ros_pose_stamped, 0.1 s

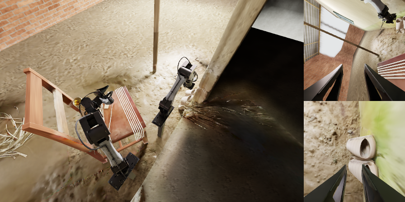R -24 -738 -165, -8 -39 -92, -100 4 7, 36. L 362 -89 215, 0 -100 6, -41 -6 -91, 49. Camera -194 230 966, 30 -45 -84, -83 -56 1
right_pose: {position: {x: -0.0241, y: -0.7379, z: -0.1654}, orientation: {x: 0.682, y: -0.702, z: 0.114, w: 0.169}}
right_gripper: {position: 0.0365}
left_pose: {position: {x: 0.3617, y: -0.0894, z: 0.2151}, orientation: {x: 0.146, y: -0.669, z: 0.712, w: 0.154}}
left_gripper: {position: 0.0492}

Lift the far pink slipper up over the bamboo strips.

right_pose: {position: {x: -0.0409, y: -0.7477, z: -0.1838}, orientation: {x: 0.676, y: -0.704, z: 0.120, w: 0.182}}
right_gripper: {position: 0.0358}
left_pose: {position: {x: 0.3608, y: -0.0957, z: 0.2241}, orientation: {x: 0.103, y: -0.669, z: 0.723, w: 0.140}}
left_gripper: {position: 0.0484}
